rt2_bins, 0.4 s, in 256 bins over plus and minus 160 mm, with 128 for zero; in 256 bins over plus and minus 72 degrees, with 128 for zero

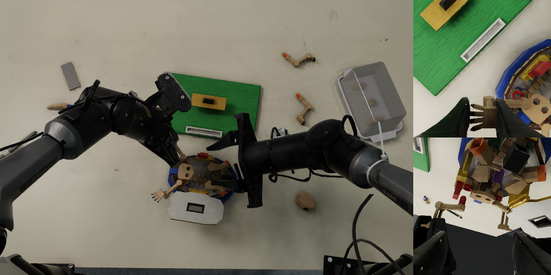R 208 -17 129, 4 77 -63, -97 -13 -21, 59. L 274 76 113, 16 -30 -94, -82 -56 4, 23. Camera 7 -7 865, 33 1 -94, 0 -100 -1

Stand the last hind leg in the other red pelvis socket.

0 128 128 128 128 128 128 102 128 128 128 128 128 128 222
